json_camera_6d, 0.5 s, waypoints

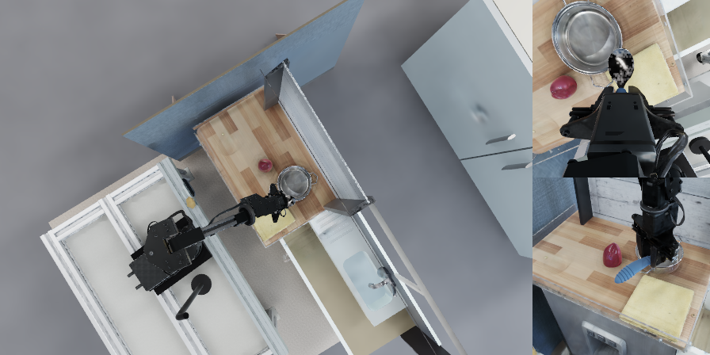R 20 66 1208, 3 3 100, 6 100 -3, 18. Camera 1295, 0 -3 -100
{"arm": {"position": [0.020, 0.066, 1.208], "rotation": [0.998, -0.064, -0.030, 0.063, 0.998, -0.029], "gripper": 0.018}}

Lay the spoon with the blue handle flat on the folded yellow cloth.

{"arm": {"position": [0.028, 0.114, 1.262], "rotation": [0.974, 0.227, -0.023, -0.228, 0.973, -0.029], "gripper": 0.000}}
